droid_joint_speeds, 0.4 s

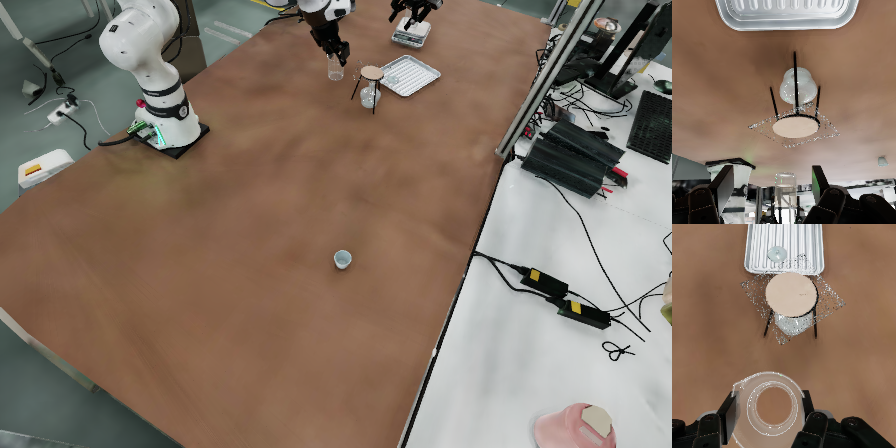R joints 15 -10 28 -146 40 156 -65, 379 -151 230, 14 42 -90, 96 -27 3, 53. L joints -3 12 -22 -121 -56 123 -59, 465 147 247, -22 -72 -65, 95 -30 2, 68. Camera 858 -1137 869, -22 53 -82, 88 47 7

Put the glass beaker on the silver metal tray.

[-0.01, 0.04, 0.02, 0.08, -0.07, -0.02, 0.09, 0.85, -0.35, 0.27, -0.19, 0.24, -0.13, 0.39, -0.22, 0.07]
